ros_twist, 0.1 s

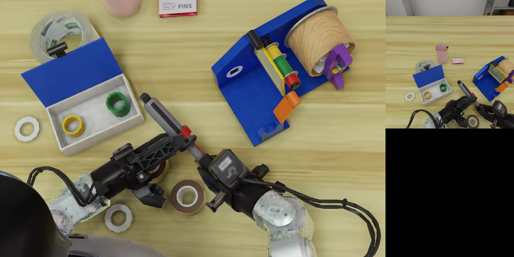R 201 -97 56, 54 69 -48, -76 65 7, 20. L 235 -50 86, 58 -81 -3, -40 -32 86, 40. Camera 1 -204 877, 30 15 -94, 6 -99 -14

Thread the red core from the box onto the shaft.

right_twist: {linear: {x: -0.003, y: -0.003, z: -0.002}, angular: {x: 0.00, y: 0.00, z: 0.00}}
right_gripper: {position: 0.000}
left_twist: {linear: {x: 0.000, y: 0.000, z: 0.000}, angular: {x: 0.03, y: 0.02, z: 0.02}}
left_gripper: {position: 0.046}
